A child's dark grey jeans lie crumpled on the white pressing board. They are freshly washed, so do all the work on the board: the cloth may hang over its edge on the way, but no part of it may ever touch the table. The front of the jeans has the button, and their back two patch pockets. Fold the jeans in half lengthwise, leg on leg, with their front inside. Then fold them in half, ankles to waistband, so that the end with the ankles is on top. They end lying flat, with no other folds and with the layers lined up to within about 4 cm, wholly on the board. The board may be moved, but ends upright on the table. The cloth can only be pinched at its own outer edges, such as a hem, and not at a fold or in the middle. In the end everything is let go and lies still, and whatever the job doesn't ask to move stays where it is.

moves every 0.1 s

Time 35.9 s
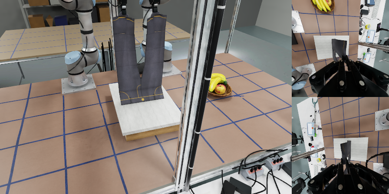C534 R473557516508596472473529592012 L511556527508596472526471408010

R495513517507501502490 L495513518507500502490
R495514518508501502490 L494514519508500502490
R494514519508501502490 L494514520508500503490
R494515520509500502490 L494515521509499503490
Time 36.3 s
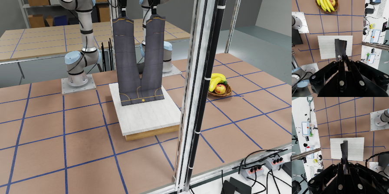C534 R472560520506597478473522594012 L510560531507597478526477406010

R495512517507500502490 L495512517507499502490
R495515514506500502490 L496514514506499502490
R496517511506500502490 L497516511506500502490
R497520509505500502490 L497519510505500502490
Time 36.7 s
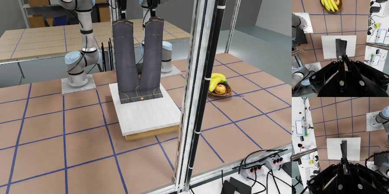C534 R471564523505599484473517595012 L509563535505599484527483405010

R497522508505500502490 L498522509506500502490
R497524507505500502490 L498523508505500502490
R497524507505501502490 L499524508505500502490
R498524506506501501490 L499524507505500502490
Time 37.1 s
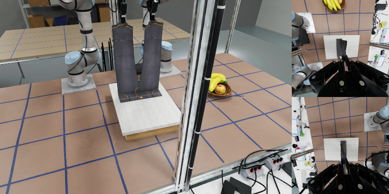C534 R470569525503599488472512595012 L508569536503599488527488404010

R498520505505501501490 L499519506505500501490
R498520505505500501490 L499519506505499501490
R498520505505500501490 L499520506505499501490
R498522506505500501490 L499521507505499501490
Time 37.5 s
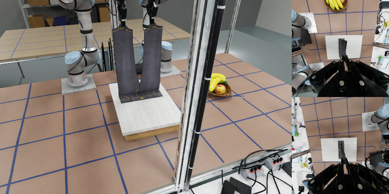C534 R470574527502600493472507596012 L508574538503600492527492404009

R498523506505500502490 L499523507505499502490
R497524507505500502490 L499523507505500502490
R497524507505500502490 L498523507505500502490
R497524507505500502490 L498523507505500502490
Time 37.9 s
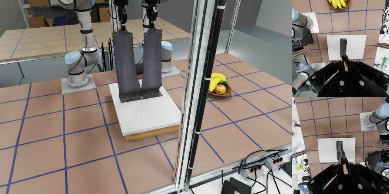C534 R469579528501600497472503596012 L507579539501600496527496404009

R498520505504500501490 L499520506505500501490
R499520502503500501490 L500520503503500501490
R500521499 L501520501
R500522497 L501521498
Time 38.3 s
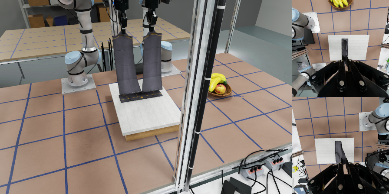C534 R469585529499600500472500596012 L507584540500600500527500404009

R501523496 L502522496
R501524495 L502523495
R501524494 L502523495
R501524494 L502523495
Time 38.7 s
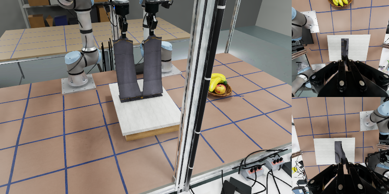C534 R469590528499600500472499596012 L507590539500600500527500404009

R501523494 L502522495
R502521492 L503521492
R503520489 L504519490
R504519486 L505518487
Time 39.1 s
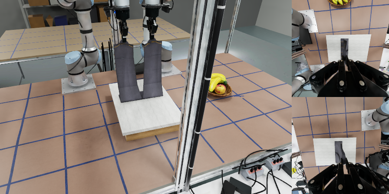C534 R470595526499600500472500596012 L508594537500600500527500404009

R504519484 L505518485
R505519483 L506519483
R505519483 L506518483
R505519483 L506518483
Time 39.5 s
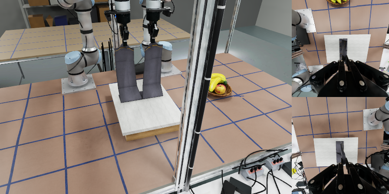C534 R471599522500600500472500596012 L509599533500600500527500404009

R505519483 L505518483
R505519483 L505518483
R504519483 L505518483
R504519483 L505519484
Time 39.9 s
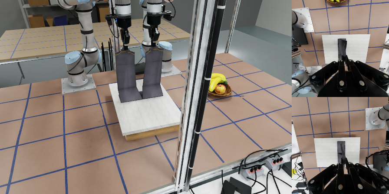C534 R472603518500600500472500596012 L510603529500600500527500404009

R504520483 L506519484
R505520483 L506519484
R505520483 L506519484
R505520483 L506519484
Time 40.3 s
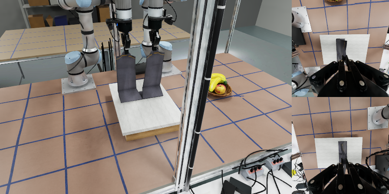C534 R473608514500600500472500596012 L511608525500600500527500404009

R504519484 L505518484
R504518485 L505517485
R503517487 L504516487
R503516488 L504515488
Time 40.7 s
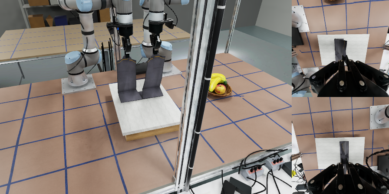C534 R474612511500600500472500596012 L512611522500600500527500404009

R503515490 L504514490
R503514491 L503513491
R502513492 L503512492
R502512492 L503511493
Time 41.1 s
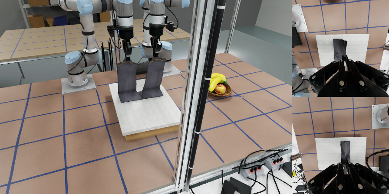C534 R475615508500600500472500596012 L513614520500600500527500404009

R502511493 L503510493
R502510494 L502509494
R501509494 L502508494
R501508495 L502508495
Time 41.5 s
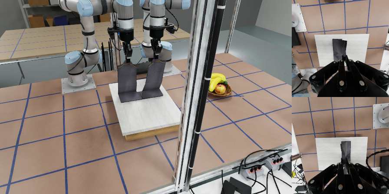C534 R475617507500600500472500596012 L513616518500600500527500404009

R501507495 L502507496
R501507496 L502506496
R501506496 L502506497
R501506497 L502505497
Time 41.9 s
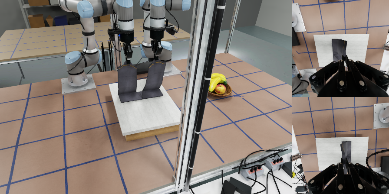C534 R475618506500600500472500596012 L514618517500600500527500404009

R501506497 L502505497
R500506497 L501505497
R500505497 L501504497
R500505497 L501504497
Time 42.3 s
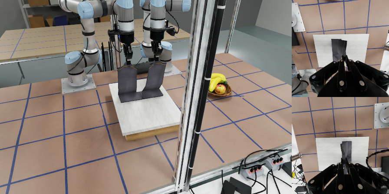C534 R475619505500600500472500596012 L514619516500600500527500404009

R500505497 L501504498
R501505497 L501504498
R501505497 L502504498
R501505497 L502504498
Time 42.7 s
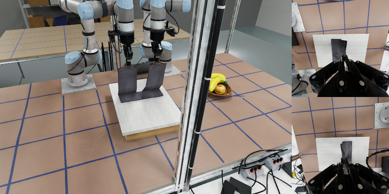C534 R476620505500600500472500596012 L514619516500600500527500404009

R501505497 L502504497
R500505498 L501504498
R500504498 L501503498
R500503499 L501503499
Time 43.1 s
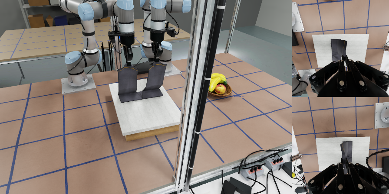C534 R476620504500600500472500596012 L514620515500600500527500404009

R500503499 L501502499
R500502500
hold
hold
hold
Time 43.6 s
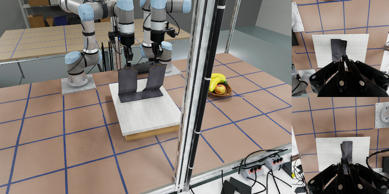C534 R476621504499600500472500596012 L514620515500600500527500404009

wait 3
R501504496 L501504497
R502508492 L502508493
R503512488 L503512489
R504515485 L504515486
R504515485 L504515486
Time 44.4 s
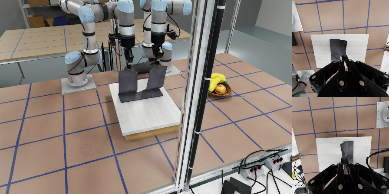C534 R476624502499600500472500596012 L515623513500600500527500404009

R504516485 L504516485
R504517484 L504517484
R504517484 L505517484
R504518483 L505517483
